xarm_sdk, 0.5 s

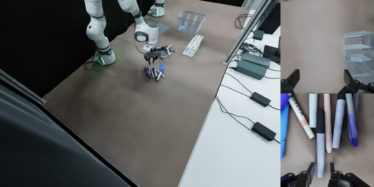R 400 -358 26, 0 -1 -100, -75 -66 1, 34. L 550 524 478, -1 7 -100, -7 -99 -7, 88. Camera 854 -1146 862, -34 44 -83, 83 55 -6
right.set_servo_cartesian([399.7, -357.8, 26.0, 179.7, -0.5, -48.9])
right.set_gripper_position(329)
left.set_servo_cartesian([549.6, 524.0, 478.0, -176.0, 0.9, -4.2])
left.set_gripper_position(850)

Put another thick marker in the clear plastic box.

right.set_servo_cartesian([403.0, -356.6, 18.9, 179.6, -0.3, -49.2])
right.set_gripper_position(333)
